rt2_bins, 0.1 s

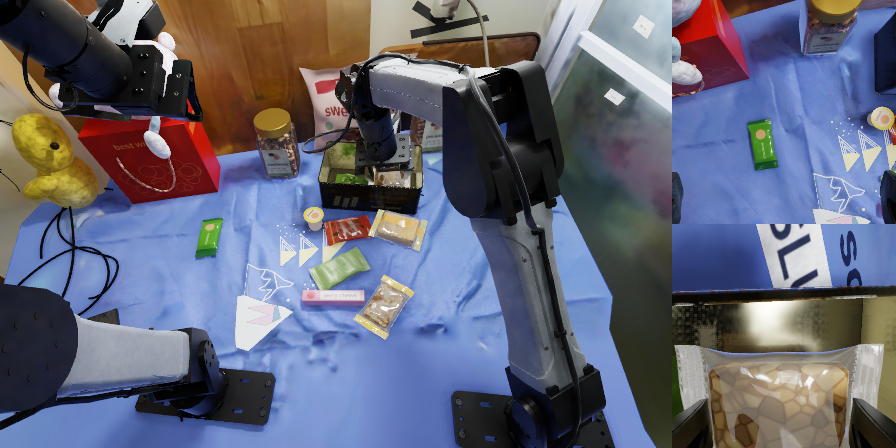R 434 -36 44, 20 -21 -96, -6 -98 20, 68. L 275 278 301, 50 1 -86, 0 -100 -1, 98. Camera -76 -2 542, 60 10 -79, 10 -99 -5

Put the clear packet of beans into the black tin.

0 128 128 128 128 128 128 184 128 128 128 128 128 128 0
